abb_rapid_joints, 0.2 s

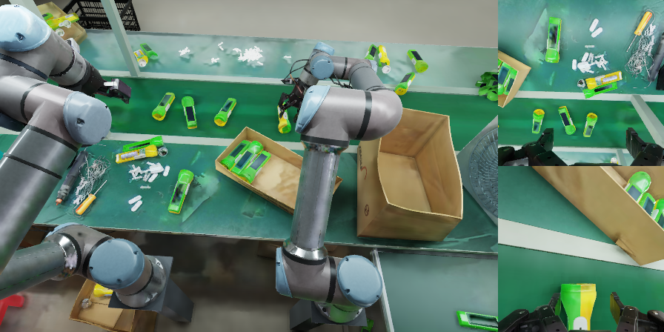R joints 84 -44 64 -88 -72 -15, 689 -155 67, -32 35 -88, -5 92 39, 64. L joints 73 -126 112 -102 -82 -16, 372 370 420, 46 1 -89, -3 100 0, 88. Camera -176 -35 936, 57 3 -82, 7 -100 1
T_ROB_R: MoveAbsJ [84.0,-44.4,64.3,-87.5,-71.7,-15.5], vmax, fine, tool0;
T_ROB_R: g_MoveTo 64.0;
T_ROB_L: MoveAbsJ [72.9,-125.7,111.8,-101.6,-81.8,-16.0], vmax, fine, tool0;
T_ROB_L: g_MoveTo 87.6;

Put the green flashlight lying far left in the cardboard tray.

T_ROB_R: MoveAbsJ [82.3,-44.2,64.8,-86.7,-68.4,-18.4], vmax, fine, tool0;
T_ROB_R: g_MoveTo 63.9;
